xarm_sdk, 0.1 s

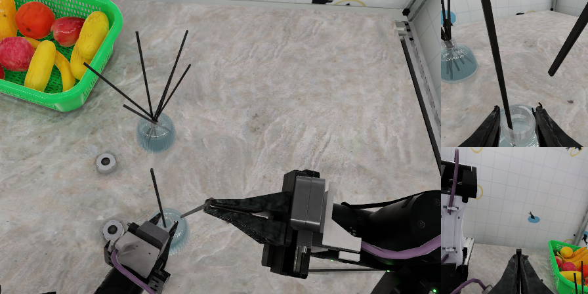R 126 -40 334, 16 98 13, 96 -19 22, 3. L 180 24 74, 85 -48 -21, -50 -87 -1, 28. Camera 4 -5 708, 45 -9 -89, -3 -100 9
right.set_servo_cartesian([126.1, -39.6, 333.8, 59.3, -75.4, -159.7])
right.set_gripper_position(26)
left.set_servo_cartesian([180.1, 23.6, 74.2, -176.7, -78.1, -33.0])
left.set_gripper_position(263)

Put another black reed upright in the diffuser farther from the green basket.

right.set_servo_cartesian([124.8, -38.7, 337.6, 50.9, -74.6, -151.5])
right.set_gripper_position(0)
left.set_servo_cartesian([180.0, 23.7, 74.2, -176.5, -78.1, -33.3])
left.set_gripper_position(167)
